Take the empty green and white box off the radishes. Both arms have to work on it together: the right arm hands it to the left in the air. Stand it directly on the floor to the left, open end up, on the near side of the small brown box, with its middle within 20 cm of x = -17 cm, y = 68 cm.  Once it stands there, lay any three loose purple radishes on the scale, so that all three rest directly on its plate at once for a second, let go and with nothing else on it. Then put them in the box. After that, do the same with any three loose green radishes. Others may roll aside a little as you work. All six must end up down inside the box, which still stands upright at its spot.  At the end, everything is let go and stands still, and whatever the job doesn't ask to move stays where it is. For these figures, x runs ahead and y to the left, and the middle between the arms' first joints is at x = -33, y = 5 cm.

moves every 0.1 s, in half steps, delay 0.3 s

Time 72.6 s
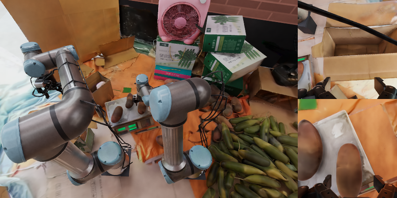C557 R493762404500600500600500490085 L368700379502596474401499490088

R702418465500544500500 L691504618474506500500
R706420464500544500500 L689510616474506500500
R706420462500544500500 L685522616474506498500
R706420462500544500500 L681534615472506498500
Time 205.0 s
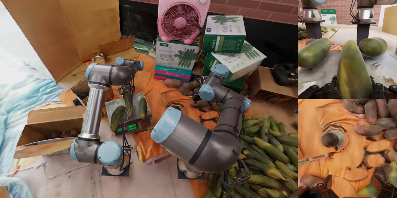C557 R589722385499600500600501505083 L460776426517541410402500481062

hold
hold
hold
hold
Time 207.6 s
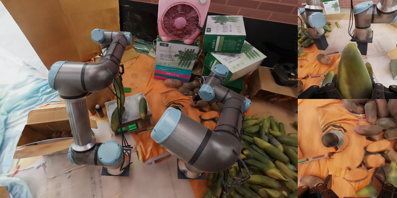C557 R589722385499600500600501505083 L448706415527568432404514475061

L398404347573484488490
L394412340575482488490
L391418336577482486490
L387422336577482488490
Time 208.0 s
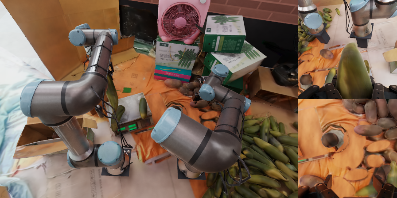C557 R589722385499600500600501505083 L437690401534582455406525475061

L385424336577484488490
L378436345569484489490
L371446353564486491490
L358464370552488492490
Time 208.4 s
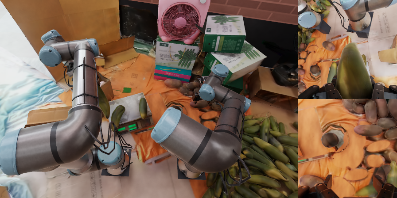C557 R589722385499600500600501505083 L423679382542590485410538478061

L345480383542490495490
L330502401530494496490
L315518416520496498490
L312530428512498499490
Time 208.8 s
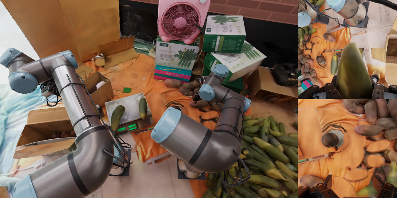C557 R589722385499600500600501505083 L407673364546588512413547484061

L315536436506498500490
L346534450
L377528461
L418520474
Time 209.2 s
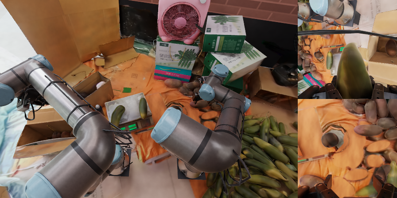C557 R589722385499600500600501505083 L386674354547586521414550487061

L451512486
L473506492
L488502497
L494500498
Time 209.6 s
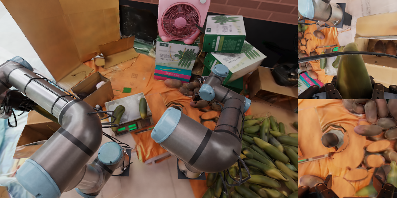C557 R589722385499600500600501505083 L370678349547586522414550487061

hold
hold
hold
hold
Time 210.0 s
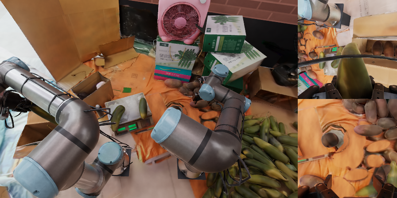C557 R589722385499600500600501505083 L368678348547586522414550487061

hold
L502516502
L504532502500504500490
L504566504
L506594504498506500490
L504624504
L504648504
L504662502
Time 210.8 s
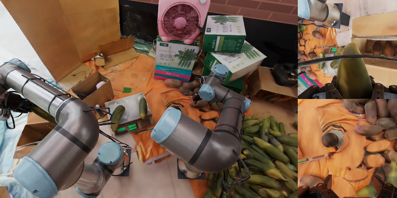C557 R589722385499600500600501505083 L368681348547586522414550488061

L504672502
L504672500
L504668500
L504640500
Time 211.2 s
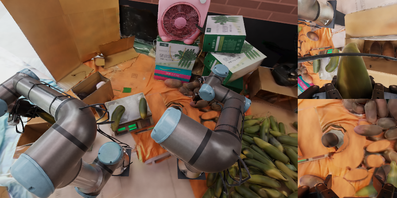C557 R589722385499600500600501505083 L368698348547586521414550489061

L504612500
L504574500
L502546500
L502526500
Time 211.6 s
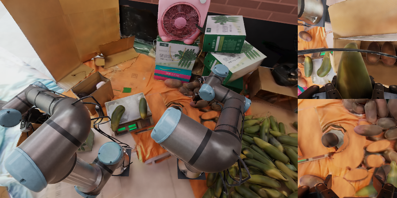C557 R589722385499600500600501505083 L368717349547586520414550489061

L502514500
L502506500
L502504500
hold
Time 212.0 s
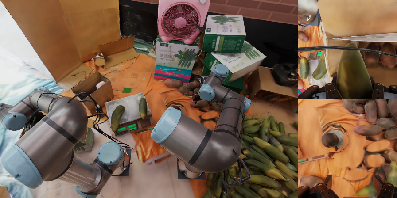C557 R589722385499600500600501505083 L368724348547586520414550489061

L502508500
L500514500
L500520500
L500524500
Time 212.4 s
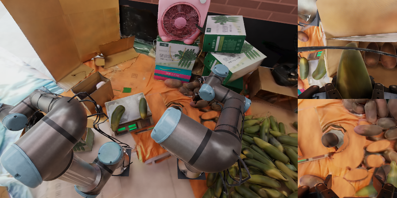C557 R589722385499600500600501505083 L368725348547586520414550489061

L500528500
L500528500
L500528500
L500528500
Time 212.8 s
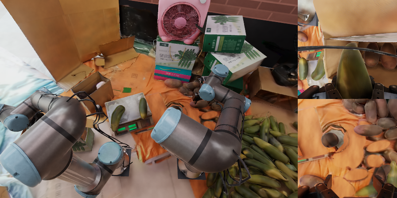C557 R589722385499600500600501505083 L368727348547586520414550489061

L500530500
L500530500
L500530500
L500528500
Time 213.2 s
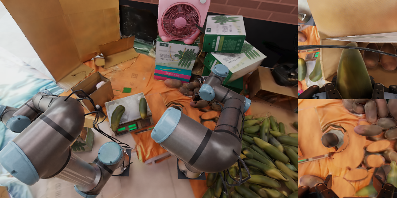C557 R589722385499600500600501505083 L369730348547586520414550489061

L500528500
L498528500
L498528500
L498530500
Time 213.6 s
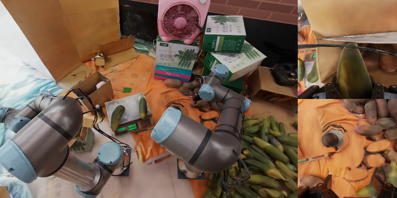C557 R589722385499600500600501505083 L369734348547586520414550489061

L500530500
L500530500
L500530500
L500528500
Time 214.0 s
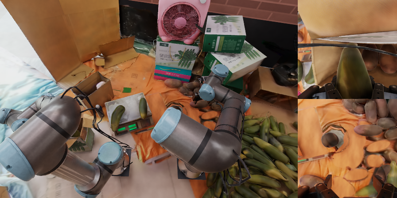C557 R589722385499600500600501505083 L368738348547586520414550489061

L500528500
L500528500
L500528500
L500530500
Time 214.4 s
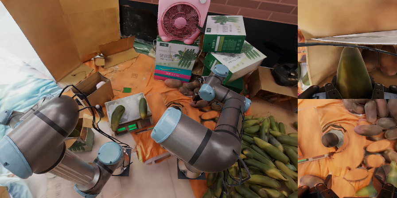C557 R589722385499600500600501505083 L369741348547586520414550489061

L498530500
L498530500
L498528500
L500528500
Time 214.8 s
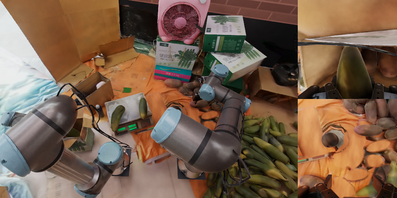C557 R589722385499600500600501505083 L369745348547586520414550489061

L500522500
L500520500
L500518500
L500518500
